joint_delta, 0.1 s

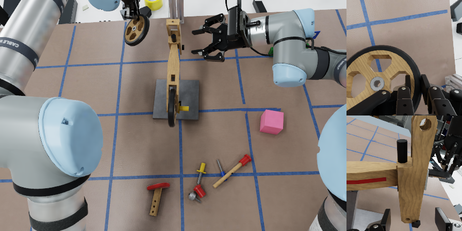R joints 84 -59 97 -146 -25 -94, 691 -61 220, 22 89 -40, 93 -7 35, 60. L joints -97 -138 -44 -73 91 -87, 847 136 200, 22 0 -97, 96 -17 22, 18. Camera 179 -17 801, 41 4 -91, -2 -100 -6

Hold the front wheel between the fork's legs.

R500500500500500500499 L503494501504474502483
